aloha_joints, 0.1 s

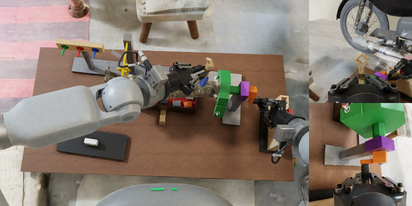R joints -69 37 16 104 -28 -11 -34, 482 -297 273, 64 25 -73, 76 -6 65, 19. L joints -4 -47 61 -106 -71 16 -11, 511 -99 446, 49 -74 -47, -83 -56 0, 12. Camera 135 35 1289, 31 1 -95, 4 -100 0
[-0.076, -0.828, 1.062, -1.856, -1.237, 0.277, -0.195, 0.12, -1.198, 0.642, 0.285, 1.820, -0.480, -0.196, -0.590, 0.20]

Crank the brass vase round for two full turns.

[-0.076, -0.828, 1.062, -1.856, -1.237, 0.277, -0.195, 0.00, -1.268, 0.603, 0.336, 1.888, -0.453, -0.217, -0.590, 0.16]
